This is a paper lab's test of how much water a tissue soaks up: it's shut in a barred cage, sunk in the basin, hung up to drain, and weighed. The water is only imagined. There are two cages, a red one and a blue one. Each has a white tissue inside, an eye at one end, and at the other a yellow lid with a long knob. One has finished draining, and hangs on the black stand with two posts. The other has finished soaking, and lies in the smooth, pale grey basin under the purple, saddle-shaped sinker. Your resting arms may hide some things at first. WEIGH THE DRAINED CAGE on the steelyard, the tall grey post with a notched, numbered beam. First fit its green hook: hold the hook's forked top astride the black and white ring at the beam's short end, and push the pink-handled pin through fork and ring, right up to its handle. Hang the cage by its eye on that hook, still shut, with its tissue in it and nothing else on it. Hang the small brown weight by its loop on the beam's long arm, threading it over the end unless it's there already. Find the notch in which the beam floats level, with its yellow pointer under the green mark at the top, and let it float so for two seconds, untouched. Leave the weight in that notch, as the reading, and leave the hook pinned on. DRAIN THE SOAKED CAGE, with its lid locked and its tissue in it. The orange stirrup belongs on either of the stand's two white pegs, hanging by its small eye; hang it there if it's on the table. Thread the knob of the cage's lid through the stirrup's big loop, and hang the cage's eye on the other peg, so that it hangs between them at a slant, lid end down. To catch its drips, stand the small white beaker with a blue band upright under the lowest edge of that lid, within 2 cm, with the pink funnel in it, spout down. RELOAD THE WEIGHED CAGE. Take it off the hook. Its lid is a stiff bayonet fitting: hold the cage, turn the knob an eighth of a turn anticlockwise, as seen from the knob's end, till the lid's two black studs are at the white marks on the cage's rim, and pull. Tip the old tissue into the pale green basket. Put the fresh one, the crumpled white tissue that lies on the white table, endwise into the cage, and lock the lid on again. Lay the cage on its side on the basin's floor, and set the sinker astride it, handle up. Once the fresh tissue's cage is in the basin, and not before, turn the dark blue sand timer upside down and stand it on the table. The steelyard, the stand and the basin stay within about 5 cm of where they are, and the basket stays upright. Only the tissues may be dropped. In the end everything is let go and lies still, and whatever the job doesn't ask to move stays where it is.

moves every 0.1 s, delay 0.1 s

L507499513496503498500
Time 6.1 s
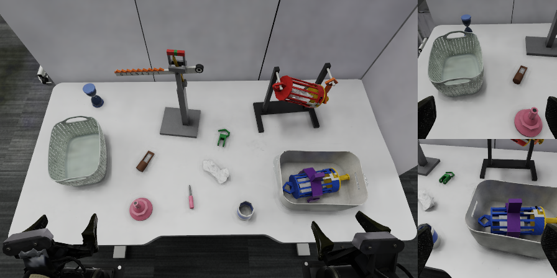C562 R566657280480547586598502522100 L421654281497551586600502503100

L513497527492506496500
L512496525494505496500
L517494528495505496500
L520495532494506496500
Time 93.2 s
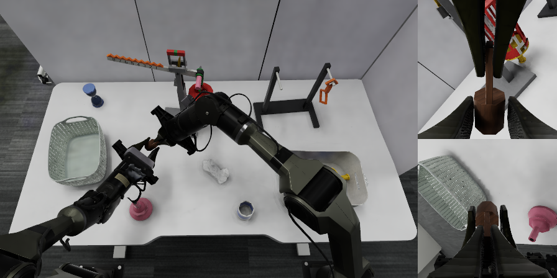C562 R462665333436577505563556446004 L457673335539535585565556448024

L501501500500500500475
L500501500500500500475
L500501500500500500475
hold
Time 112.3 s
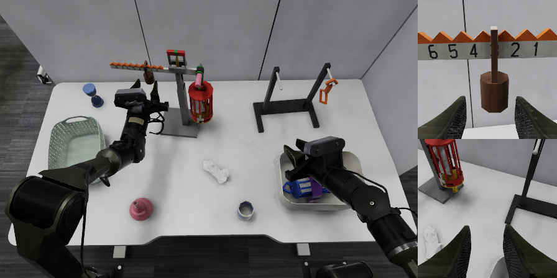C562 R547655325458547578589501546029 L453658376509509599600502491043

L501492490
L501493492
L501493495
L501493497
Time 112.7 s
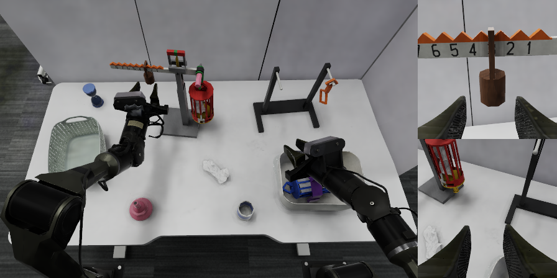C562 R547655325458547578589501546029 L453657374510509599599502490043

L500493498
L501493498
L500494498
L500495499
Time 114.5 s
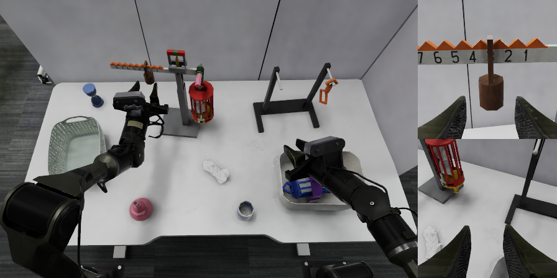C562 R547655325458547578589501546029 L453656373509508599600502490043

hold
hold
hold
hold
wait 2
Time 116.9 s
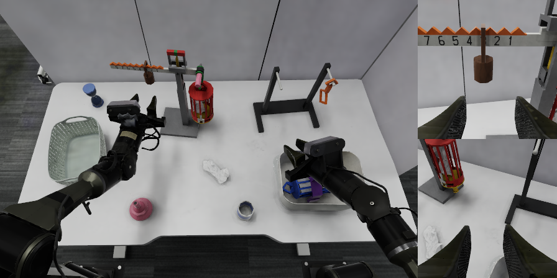C562 R547655325458547578589501546029 L454656359517526595599496484043

L504517461478508495500
L502518458478507496500
L501517457478506498500
L500515466483504499500
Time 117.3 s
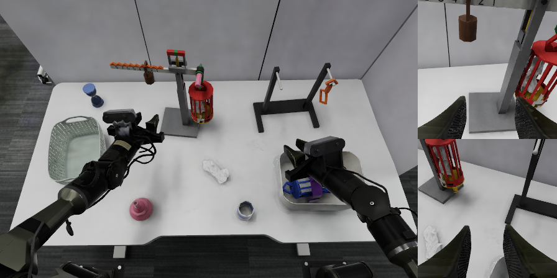C562 R547655325458547578589501546029 L456661343527548583596485477043

L497517466483502501500
L496518465483501502500
L495514473487499503500
L493515474488497504500
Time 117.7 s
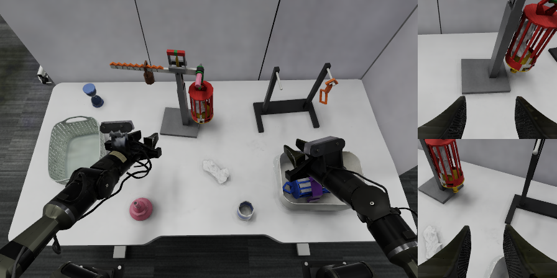C562 R547655325458547578589501546029 L455665333528561574596482478043

L492518471487496505500
L489523466485496506500
L487526463484495507500
L490520473488496505500
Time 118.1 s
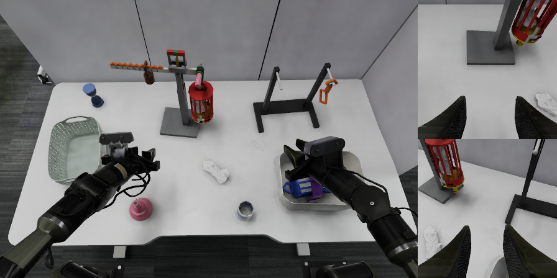C562 R547655325458547578589501546029 L454670323523572566597484483043

L489519474489495506495
L488521471489495506495
L486525466487494507500
L488519474490495506500
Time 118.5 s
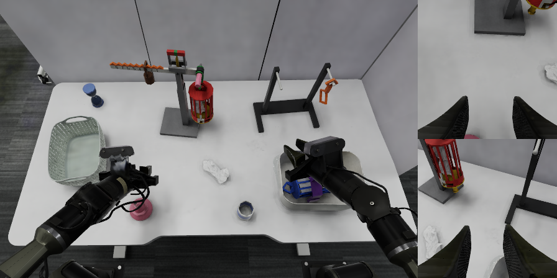C562 R547655325458547578589501546029 L451676314516580557599488489039

L488519474490495506500
L488518474490496506500
L487519473490496507500
L488517477491496506500
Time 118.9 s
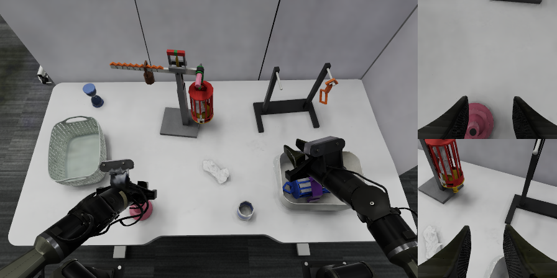C562 R547655325458547578589501546029 L448683304509587548600493494039

L490513483493496505500
L491510486495497504500
L492509488495497504500
L493508490496497504500
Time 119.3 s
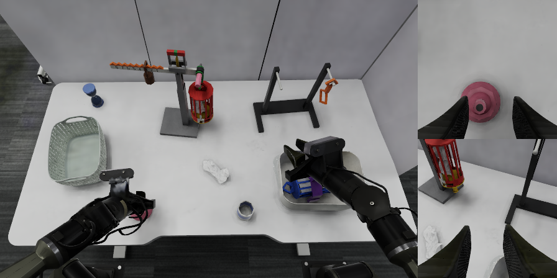C562 R547655325458547578589501546029 L447686299506590543600495496039

L493507491496497504500
L493507492497498504500
L493507492497498504500
L493507492497498504500
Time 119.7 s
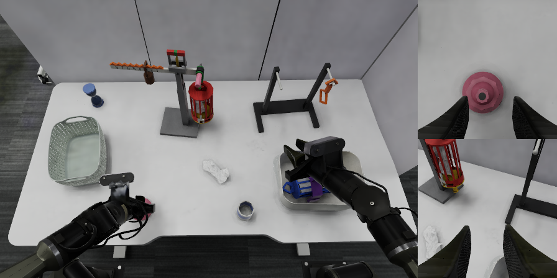C562 R547655325458547578589501546029 L446687297504591540600496498039

L493505494497498503500
L494503496498498503500
L495502498498499502500
L495502498
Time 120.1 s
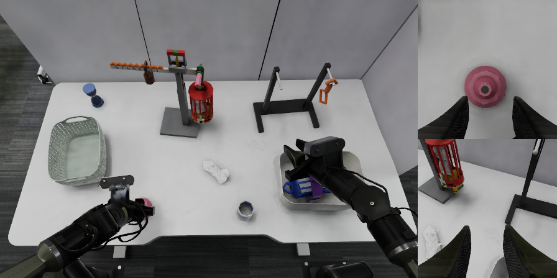C562 R547655325458547578589501546029 L445688295503592539600498499039

L495502499
L496502499
L496502499
L497501499
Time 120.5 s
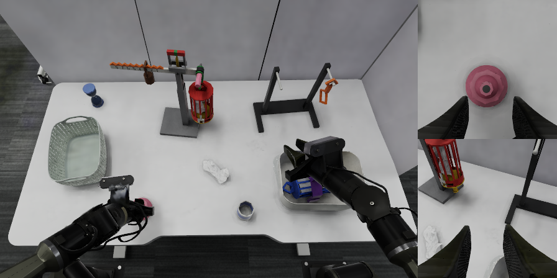C562 R547655325458547578589501546029 L445688295502592538600498499039

L498501499
hold
hold
hold
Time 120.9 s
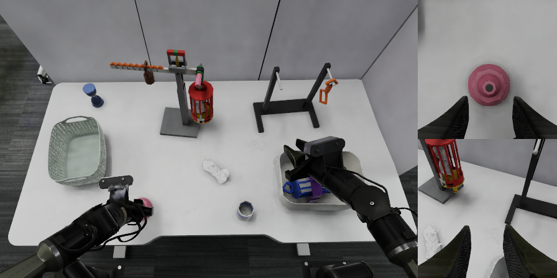C562 R547655325458547578589501546029 L444689295501593538600499499039

L500509503
L500516506
L502514506
L503513508
L503512508
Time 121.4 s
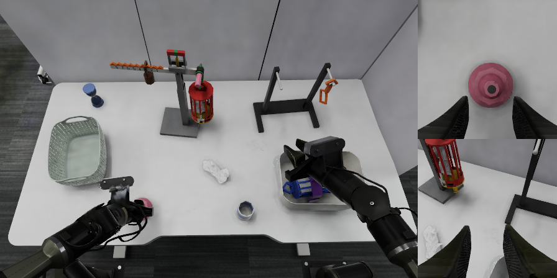C562 R547655325458547578589501546029 L444693295501593536600499499039

L502512508
L502509507
L503508507
L503507507
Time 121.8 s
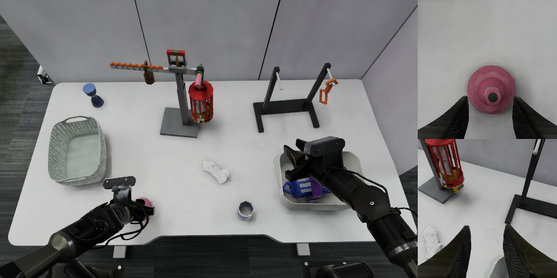C562 R547655325458547578589501546029 L444697297501593537600499499039

L503508506
L502508506
L502507505
L502505504502500500495
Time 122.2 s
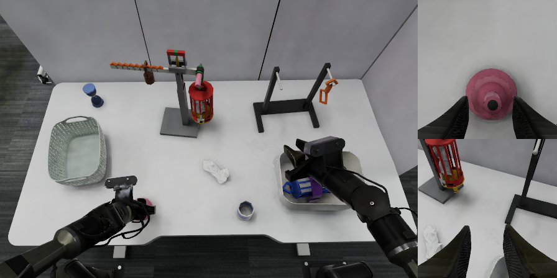C562 R547655325458547578589501546029 L444699298501593537600499500037

L503503503502500500495
L502502503501500500495
L503501502
L504501502500501499495
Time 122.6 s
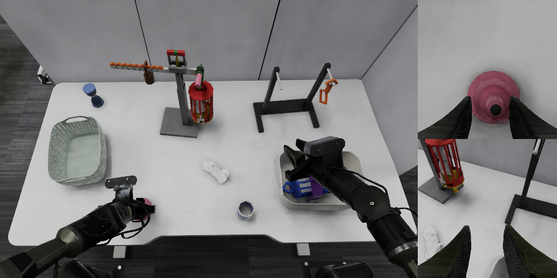C562 R547655325458547578589501546029 L443699298499593538600500501032

L504501502
L503501502501501499469
L502500502501501499471
L501500501500501500485
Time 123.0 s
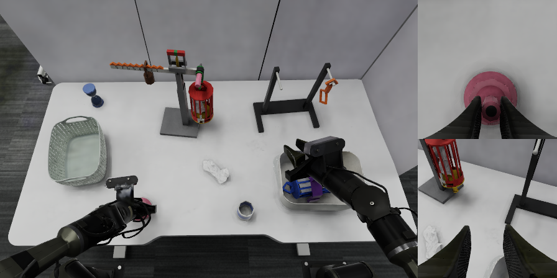C562 R547655325458547578589501546029 L444700299501592538600499500015

L500500500500500500485
L500500500500500500485
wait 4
R498498500495501506506 L502485501
R496496500491502512506 L504470502500500499490
R495496499492501511500 L503472501
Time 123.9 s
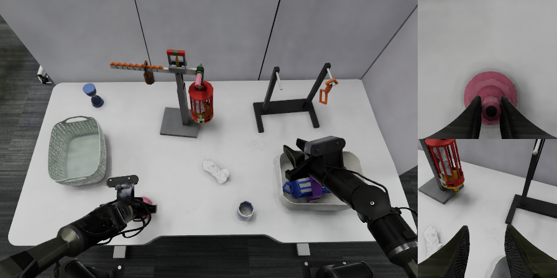C562 R547653325457547577589508545034 L445696299501593538600499499015

R494496499491501511506 L516478505503501493490
R494496499490502512505 L529483511505502488490
R494495499489502513500 L536483516507502485490
R494495499489502514506 L543482518508502482490
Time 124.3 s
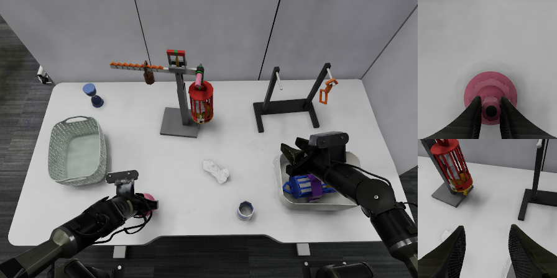C562 R545653325453550573588522542039 L450692302509591541600491498015

R493495498488502514506 L545484518508502482490
R493495498489502513500 L542485516507501483490
R493493499489502515506 L542483517506501482490
R493494499488502515506 L543481517507501481490
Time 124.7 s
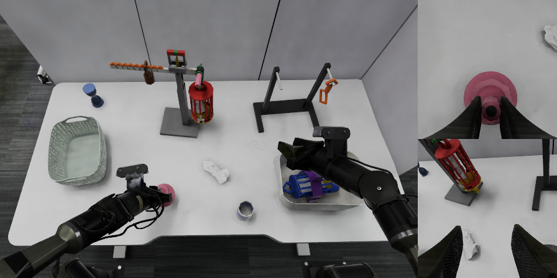C562 R544652325449552568585538535047 L462689306524585546597475495015

R493494498490502514500 L540482515506501482490
R492493498489502515506 L541479515507501481490
R492492499488503516506 L542477516507500480490
R493493499489502515500 L538477514506500482490
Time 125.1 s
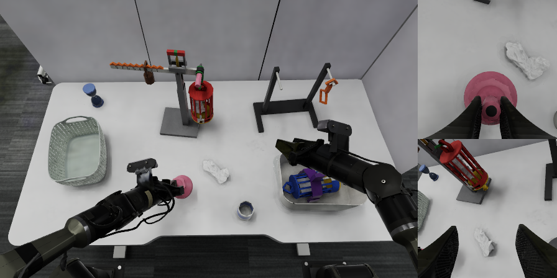C562 R542651325443552563579555526054 L475684311542575552589456492015

R492492498489502516506 L538475513507500481490
R492492498488502517506 L539472513507500480490
R492492499490502514500 L534474512507500483490
R492491499489502515506 L535471513508500481490
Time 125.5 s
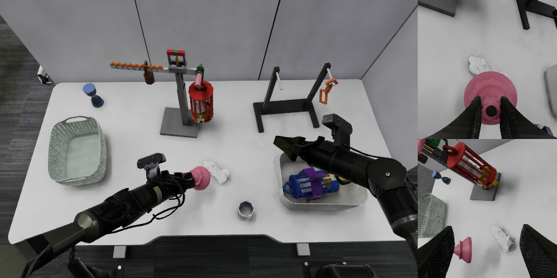C562 R541649325438551560572568517060 L485679314553565555581442490015

R492491499488502517506 L536468513508500480490
R493492499490502515500 L531471511507500483490
R492491499489502516506 L531468511507499481490
R491490499488502517506 L532465511507499478490
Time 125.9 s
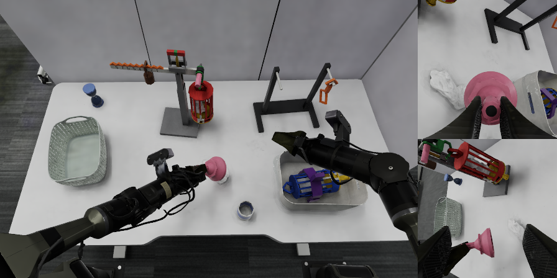C562 R539648325432548555560580504069 L495672318564549559569429485015

R493491499490502514500 L525470509506499482490
R492490498490502515506 L526465509507499480490
R492489499488502518506 L527462510507499478490
R491488499486503521508 L529456511508498474490
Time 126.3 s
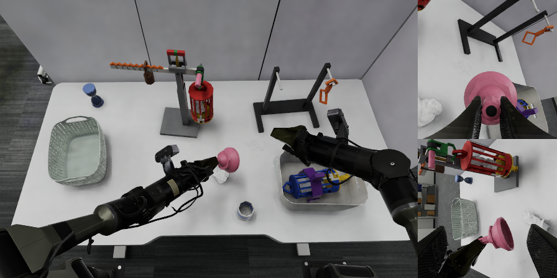C562 R538647325428545553549587493076 L502666320570535562556420481015

R490488499485503521506 L526454510508498474490
R492489498489502515500 L518464507507498480490
R493490498491501514506 L514467505506498482490
R494490499492501513506 L512469504506498483490
